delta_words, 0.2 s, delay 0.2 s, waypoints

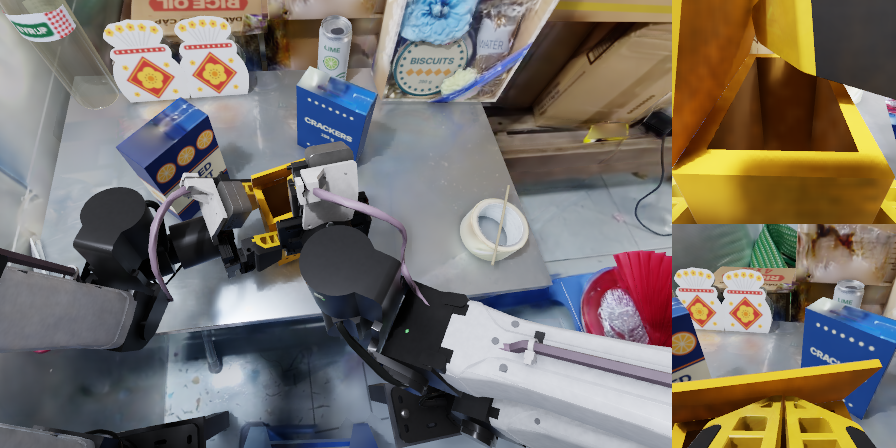R -3 365 230, -27 17 95, 96 0 28, 0. L -40 433 208, 90 10 43, 43 -2 -90, 56. Camera 551, 8 91 41, 100 -9 0

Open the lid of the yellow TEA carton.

R left 8 up 12 away 9 cw 1 tipleft 2 L right 0 tipaway 0 close 10
